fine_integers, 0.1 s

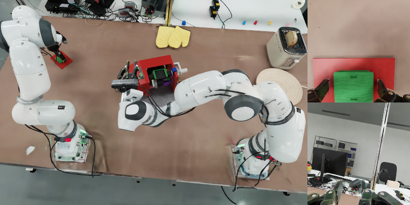R 317 182 333, 99 5 13, 2 -97 22, 33. L 558 774 9, 0 -2 -100, -61 -79 2, 85. Camera -283 28 1110, 44 3 -90, 9 -100 1
31695,18204,33290,19659,2711,22563,3316,55783,77411,916,29560,-10065,89,8471

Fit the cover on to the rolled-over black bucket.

31706,18174,33308,19673,2725,22547,3354,55807,77434,926,29570,-10063,101,4480
